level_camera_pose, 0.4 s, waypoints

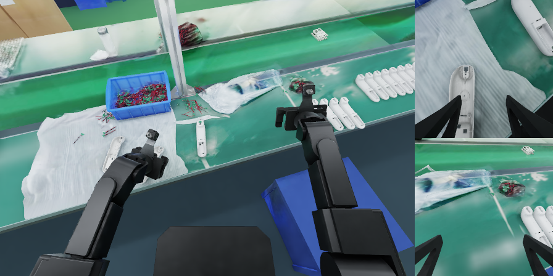R 292 500 397, 8 51 86, 99 -13 -2, 99. L -170 579 251, 21 81 55, 93 1 -37, 56. Base. Camera 626, -1 87 50, 100 1 0
R573625349508551586599487498099 L457645313521581555593501463056 B500500500

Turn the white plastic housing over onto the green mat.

L456643313522581555593501463057
